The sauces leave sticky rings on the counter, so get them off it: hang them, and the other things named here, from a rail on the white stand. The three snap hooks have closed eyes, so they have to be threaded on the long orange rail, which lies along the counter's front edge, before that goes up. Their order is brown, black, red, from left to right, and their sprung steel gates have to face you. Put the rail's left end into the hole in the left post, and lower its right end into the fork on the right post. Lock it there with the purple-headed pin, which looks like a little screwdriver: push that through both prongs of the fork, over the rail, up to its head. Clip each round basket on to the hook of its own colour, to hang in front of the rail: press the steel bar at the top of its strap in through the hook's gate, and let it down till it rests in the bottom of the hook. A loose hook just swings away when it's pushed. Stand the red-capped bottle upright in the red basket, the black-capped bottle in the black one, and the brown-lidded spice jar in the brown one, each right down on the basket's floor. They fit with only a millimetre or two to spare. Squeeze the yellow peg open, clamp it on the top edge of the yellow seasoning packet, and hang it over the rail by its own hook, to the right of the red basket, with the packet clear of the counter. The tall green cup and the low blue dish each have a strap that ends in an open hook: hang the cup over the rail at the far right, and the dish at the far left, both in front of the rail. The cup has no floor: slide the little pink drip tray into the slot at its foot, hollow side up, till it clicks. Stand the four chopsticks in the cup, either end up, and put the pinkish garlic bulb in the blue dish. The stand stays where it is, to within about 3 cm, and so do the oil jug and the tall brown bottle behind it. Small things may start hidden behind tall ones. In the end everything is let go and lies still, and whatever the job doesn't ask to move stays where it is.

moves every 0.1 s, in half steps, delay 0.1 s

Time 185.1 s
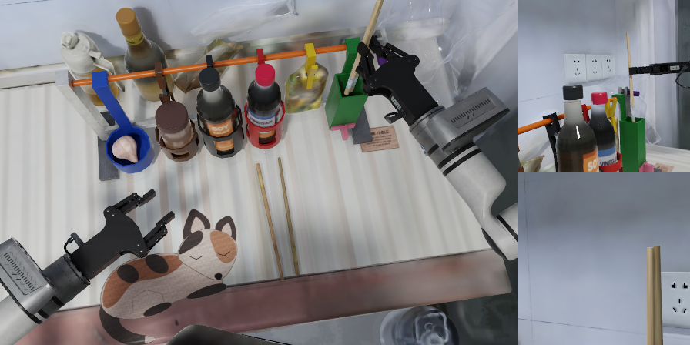C572 R542655353449504586586501551013e607640234 L465674295573514567567504426039e416665188

R498572502494500499500
R496568503e484536504
R494564501496500501500
R496556499
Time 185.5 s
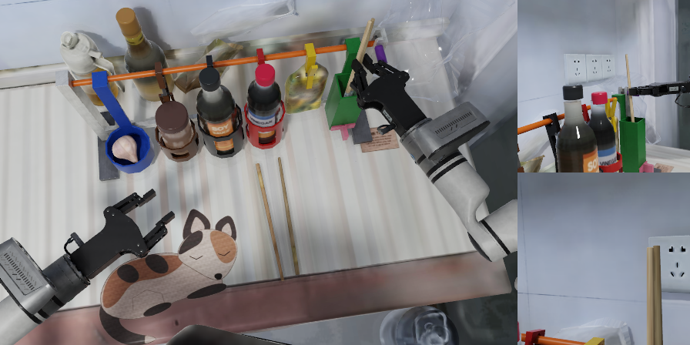C572 R542669353450507586586501551013e604645235 L465674295573514567567504426039e416665188

R498546500496500501500
R498540500
R496536501496500501500
R496520499498498500516
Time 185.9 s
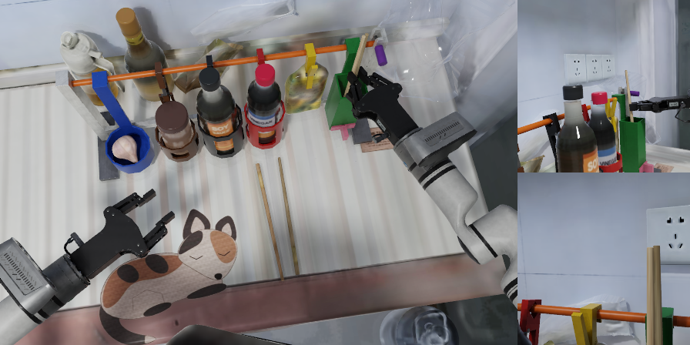C572 R542678354450509586587503550013e602649235 L465674295573514567567504426039e416665188

R496506499500498500516
R496498501500500500512
hold
hold
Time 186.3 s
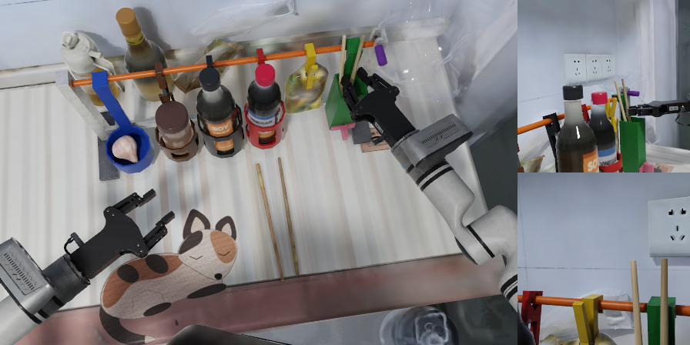C572 R542678354449510586586503551028e601649236 L465674295573514567567504426039e416665188

hold
hold
R515498476
R529494451
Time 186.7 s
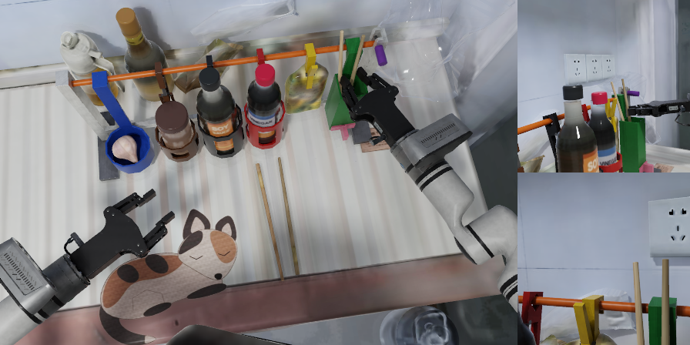C572 R541678352449509585586503551028e603649232 L465674295573514567567504426039e416665188

R541476421511500494531
R538454401523498489531
R518434394534496483520
R505418398543496477505e508520392
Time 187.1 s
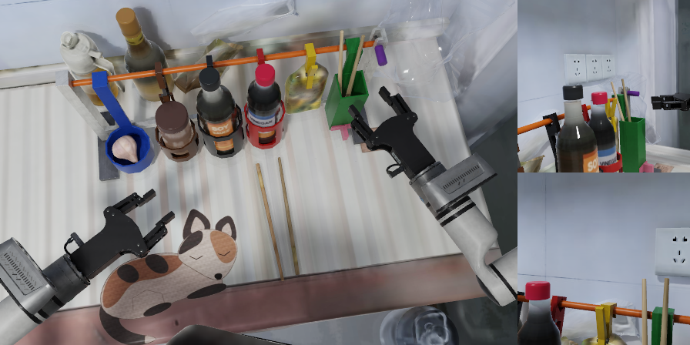C572 R547669334448500585585488552058e608649217 L465674295573514567567504426039e416665188

R491408402547494477500e502514407
R490410404548492472500
R492408406542486473500
R496406406540482470500
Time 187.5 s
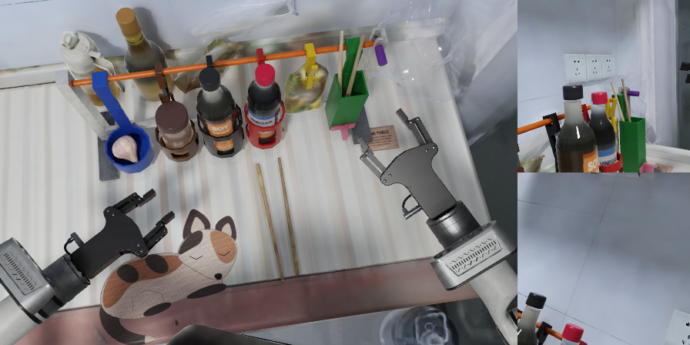C572 R544649314440482578576457548059e611646201 L465674295573514567567504426039e416665188

R501410403537474462500
R505416402534468456500e522394472
R510438418527462451500e516394496
R509460428521460448500
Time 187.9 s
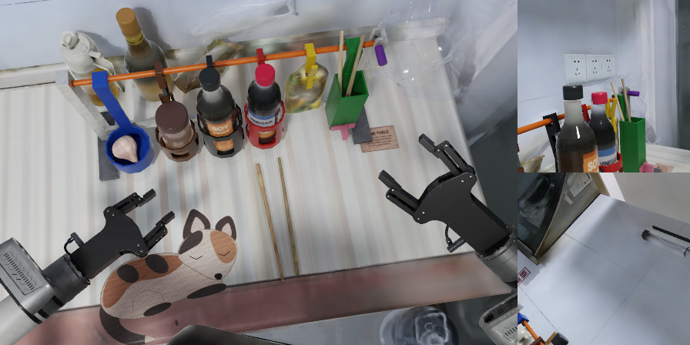C572 R545631295420484558549428548059e615629197 L465674295573514567567504426039e416665188

R508478446517460449500
R503492455515458451500
R501514469511458452500
R496526476511458452500
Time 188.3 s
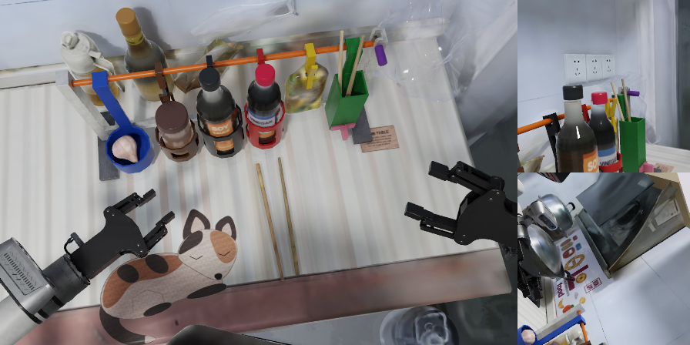C572 R547630286406510533508413548059e615616207 L465674295573514567567504426039e416665188

R490544485511460450500
R485556492511460452500
R480572499511460452500e474498595
R472584504513462450500
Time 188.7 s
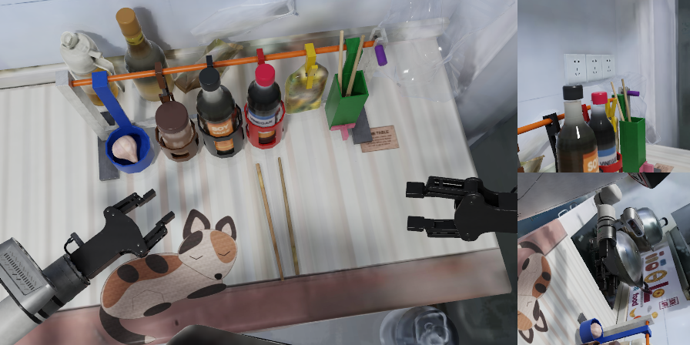C572 R546641285410542509465414538059e612612224 L465674295573514567567504426039e416665188

R463596512513464450500
R460604516512466448500
R451612524512468448500
R446616528512470448500e445506579
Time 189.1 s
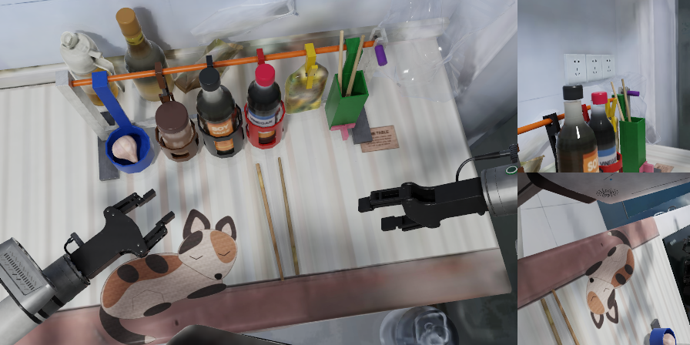C572 R538663288430572495429432518059e604611241 L465674295573514567567504426039e416665188

R440616529514474447500e433510581
R436616530514474447500
R432612533515476449500
R428610535515476449500
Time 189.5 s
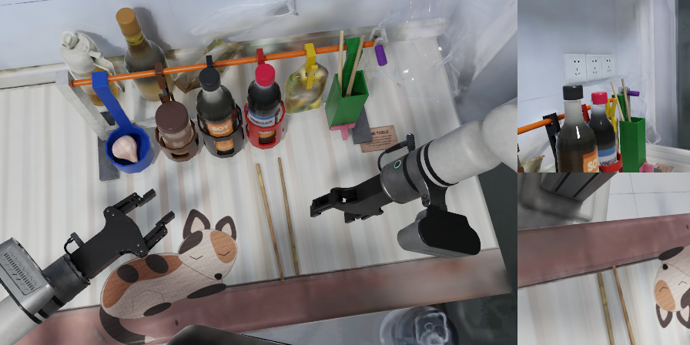C572 R525690295467594494406467499059e584612258 L465674295573514567567504426039e416665188

R430600531513476454500
R434594530512480456500
R447576522511484464500
R454562515508486471500
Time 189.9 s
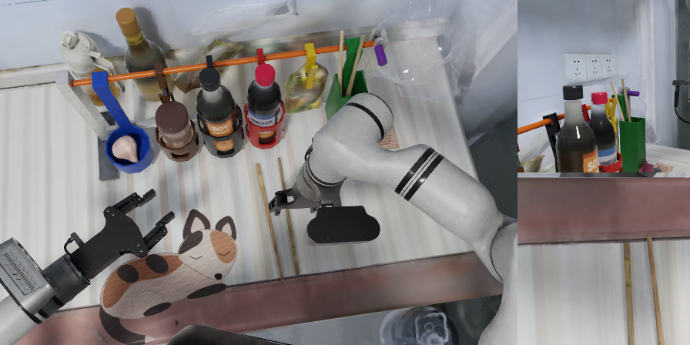C572 R514706301493600498401493487059e563615267 L465674295573514567567504426039e416665188

R477532510504492485500e436524506
R492510499501496494500e480514501
R504500501
hold
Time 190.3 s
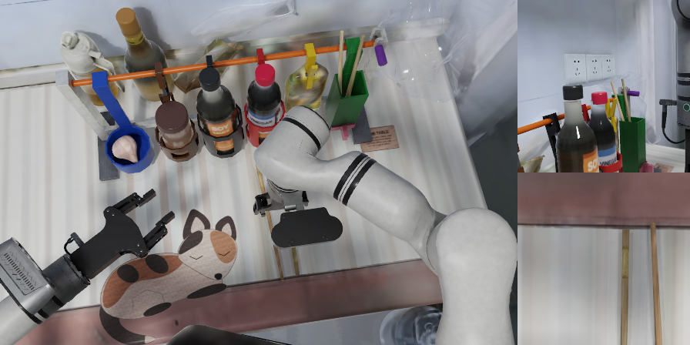C572 R511710302500600500401500483059e552618269 L465674295573514567567504426039e416665188

hold
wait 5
R502520486
R504540471
R509550464
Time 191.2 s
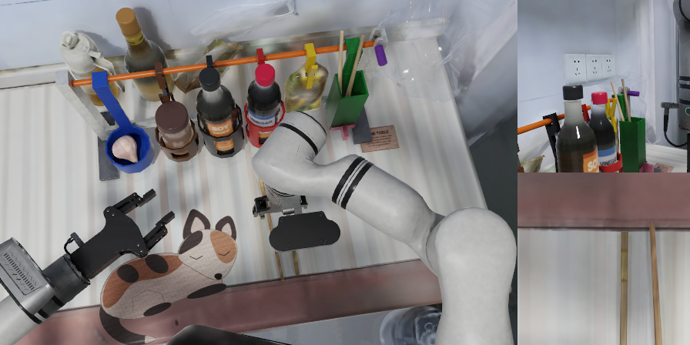C572 R511714299500600500401500484059e553620269 L465674295573514567567504426039e416665188

R510550470
R506546483
R503544495
R502530498
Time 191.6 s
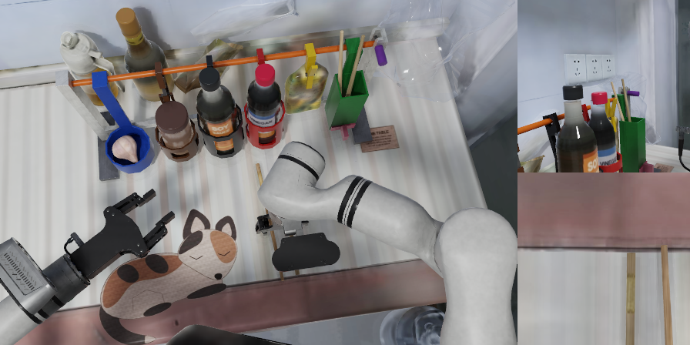C572 R512723295500600500401500484059e556623269 L465674295573514567567504426039e416665188

R502518498
R502508500500500502494
R502504500500500502494
R504502499500502500489
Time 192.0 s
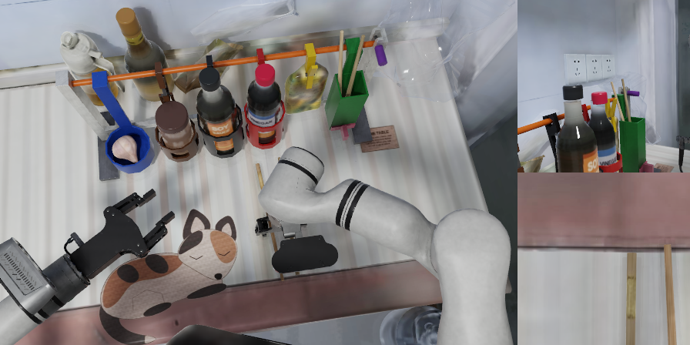C572 R512725295500600500401500484053e556625269 L465674295573514567567504426039e416665188

R502502502500502500489
R502502500500500500489
R502502500500500500489
R502502500500500500489
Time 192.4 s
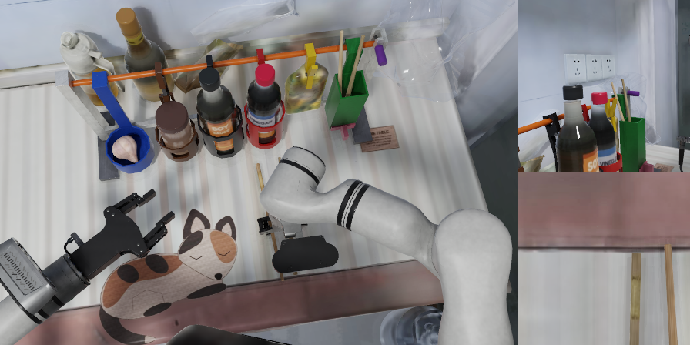C572 R512725295500600500401500484037e556625269 L465674295573514567567504426039e416665188

R502502500500500500489
R502502500500500500489
R502502500500500500493
hold
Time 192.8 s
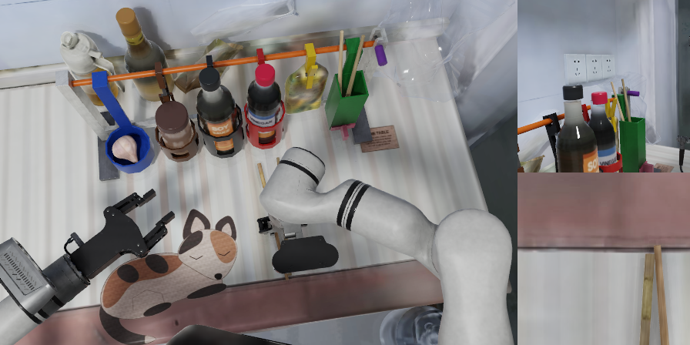C572 R512725295500600500401500484025e556625269 L465674295573514567567504426039e416665188

hold
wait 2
R502502502
R502506500
R500504500500500500494
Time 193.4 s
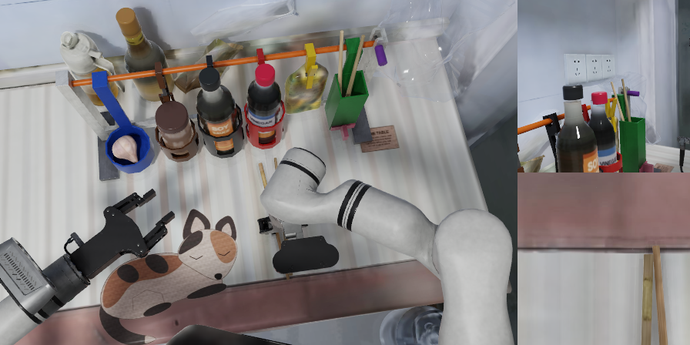C572 R513725295500600500401500484024e556626269 L465674295573514567567504426039e416665188

R500502500500500500494
R498502498500500500489
R498502498500500500490
R498500498500498500491
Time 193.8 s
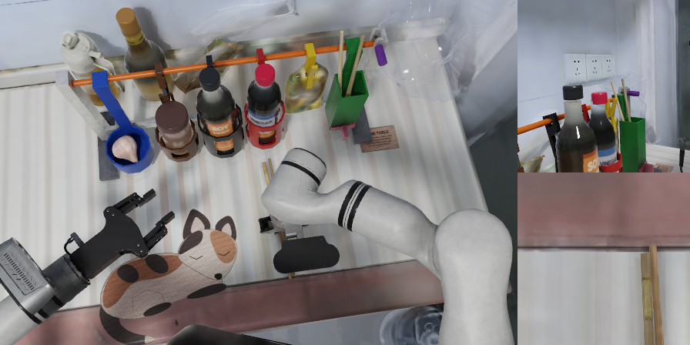C572 R513726295500600501401500484014e557626269 L465674295573514567567504426039e416665188

R498500498500498500493
R498500498500500500495
R498500500500500500495
R498500500500500500504
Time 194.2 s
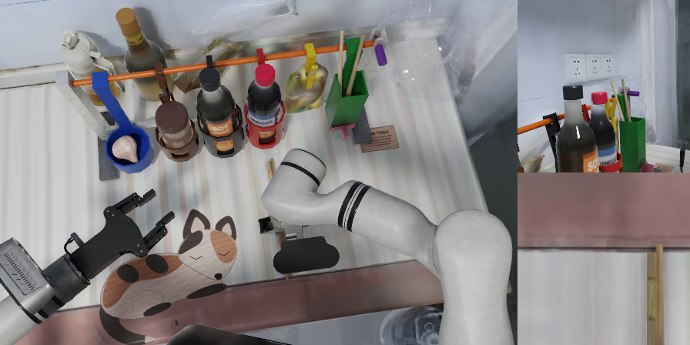C572 R513726295500600501401500484013e557626269 L465674295573514567567504426039e416665188

hold
hold
hold
R498474498
R500448498
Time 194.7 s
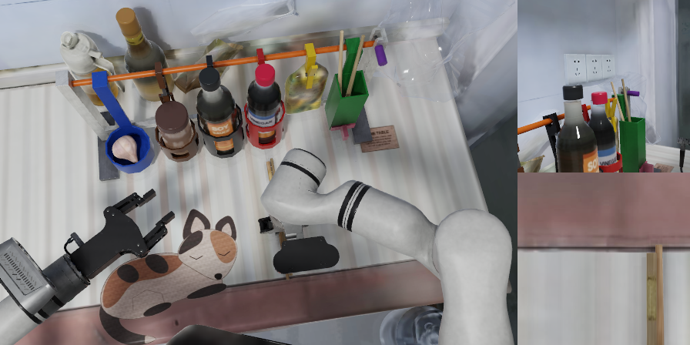C572 R513724295500600500401500484013e557623269 L465674295573514567567504426039e416665188

R509410503504488499500
R521388505506480497500
R538378512511462494500
R553378514517448493500
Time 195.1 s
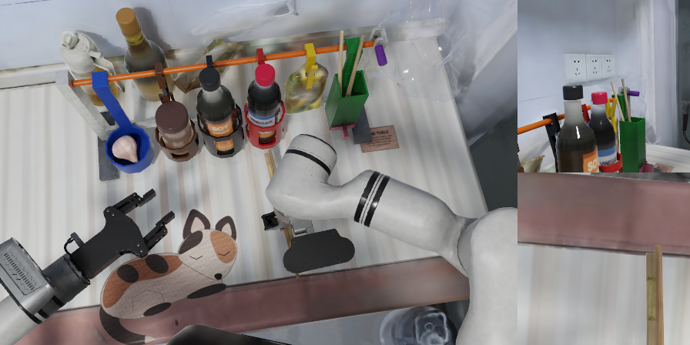C572 R517701295501600506407504462013e564611266 L465674295573514567567504426039e416665188

R565382516521440493500e572440469
R570384520523434490500e577448462
R577392527526432488500
R574394531526432488500
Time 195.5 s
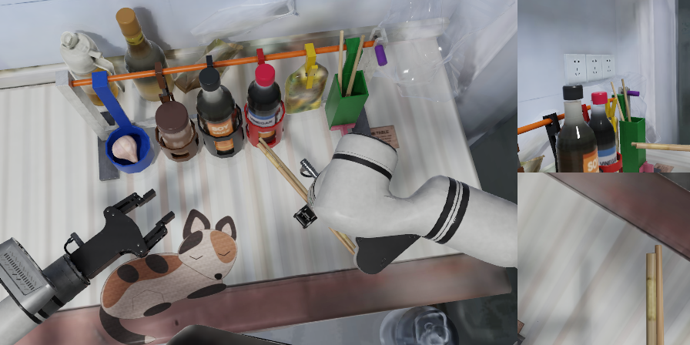C572 R530679299501597523439519423013e578600258 L465674295573514567567504426039e416665188

R572402536528434488500
R566408539530436485500
R563418543534438483500
R558424548536440482500
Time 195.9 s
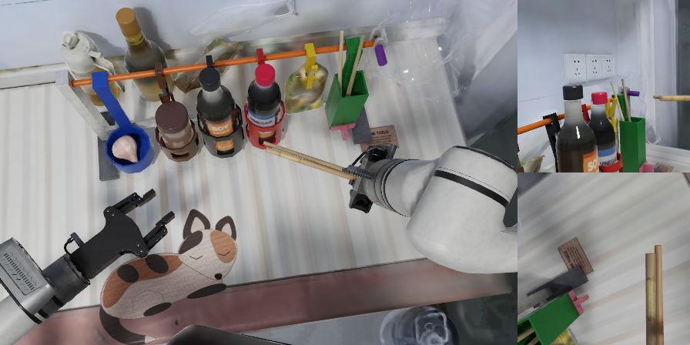C572 R541663306496591541481540410013e591596248 L465674295573514567567504426039e416665188

R554432550536442482500e562512442
R552436553537446480500e558522445
R549448553537448478500
R545452554539448478500
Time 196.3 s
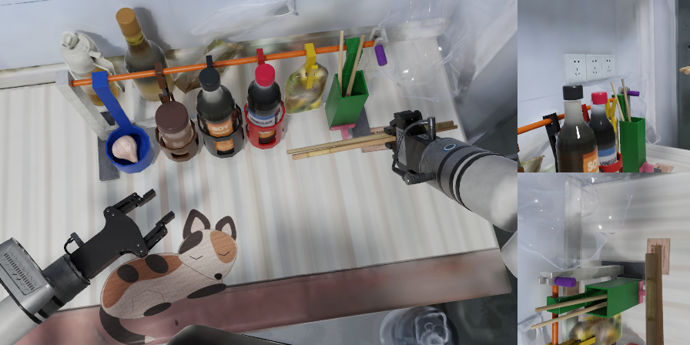C572 R550650317487579560527561426013e602598237 L465674295573514567567504426039e416665188

R540458553541450478500
R538462553543452475500
R530468552544454473500
R526472553545458475500
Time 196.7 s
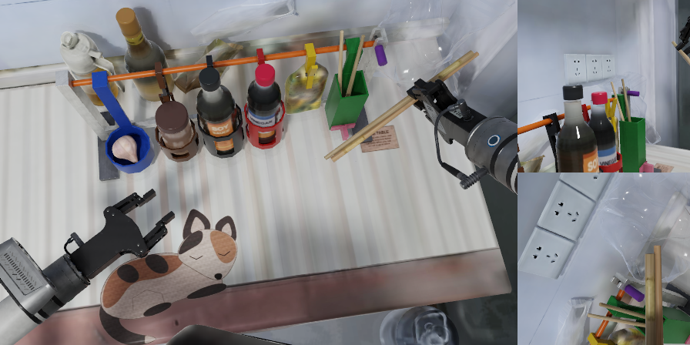C572 R556640328474560575563570466013e610606228 L465674295573514567567504426039e416665188

R514478551546460471500
R506480552548464470500
R488482552551468466500e503578508
R480484554553474464500e496576517
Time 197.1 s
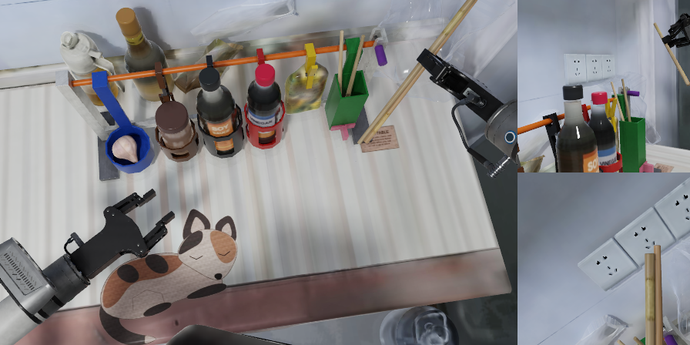C572 R558636339465539585583555509013e612619226 L465674295573514567567504426039e416665188

R457488549555482461500
R447492549557488461500
R436506542556492457500
R433522540553498460500
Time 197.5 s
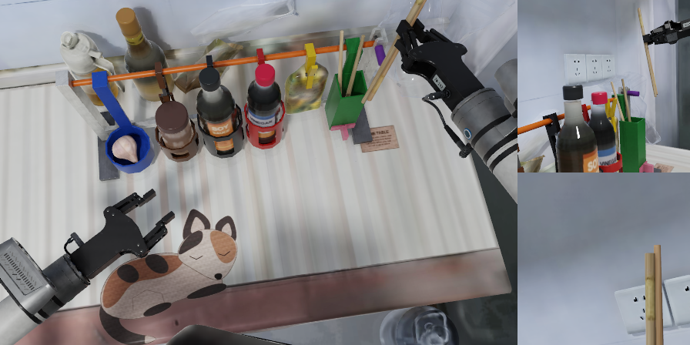C572 R549634349464514592593518533013e609636230 L465674295573514567567504426039e416665188

R447542524533498475500
R469550511517498491500
R495530505506502497500
R498514500
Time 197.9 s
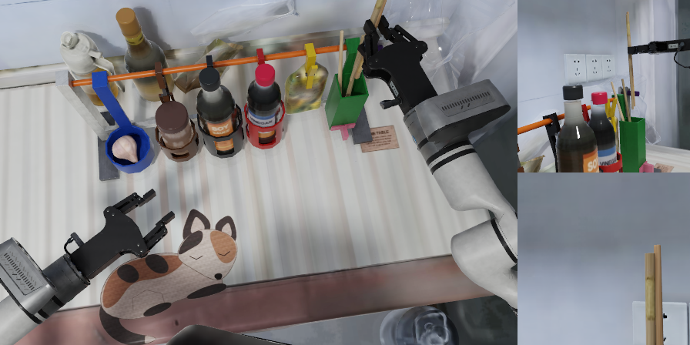C572 R542642353465504594594501535013e601653233 L465674295573514567567504426039e416665188

hold
hold
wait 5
R504508497502490500500
R507516495504482501500
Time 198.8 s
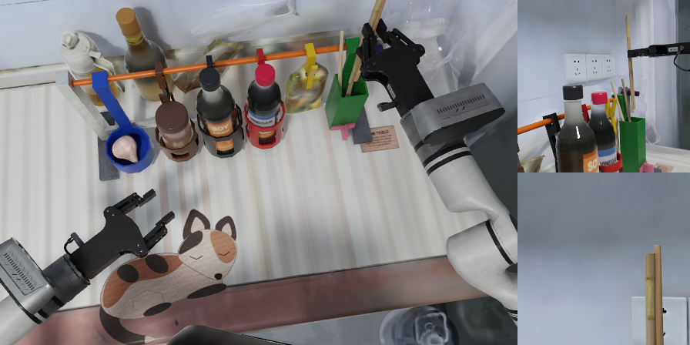C572 R540642352462503592592501538013e601653232 L465674295573514567567504426039e416665188

R516532498502488498500
R512538498501494496500
R503544495
R506550497499502496500
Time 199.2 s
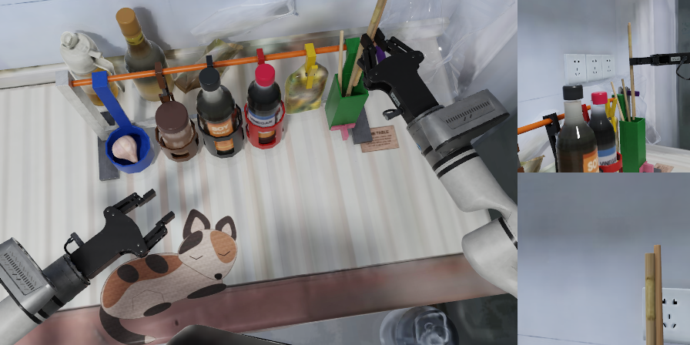C572 R543650352457502590590498543013e604651230 L465674295573514567567504426039e416665188

R502554498
R502558500497500496500
R502562500
R502558498
